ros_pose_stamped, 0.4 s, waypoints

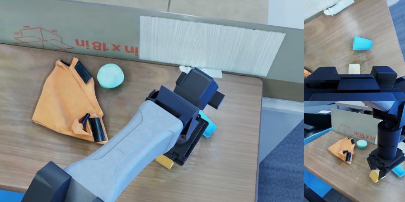R 269 -134 38, 19 -8 -98, -41 -91 0, 33. Camera 43 -140 823, 40 7 -91, 17 -99 0
pose: {position: {x: 0.2688, y: -0.1342, z: 0.0377}, orientation: {x: 0.973, y: -0.206, z: 0.101, w: 0.020}}
gripper: {position: 0.0333}

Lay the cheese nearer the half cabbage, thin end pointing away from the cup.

pose: {position: {x: 0.2781, y: -0.1390, z: 0.0562}, orientation: {x: 0.970, y: -0.205, z: 0.129, w: 0.027}}
gripper: {position: 0.0275}
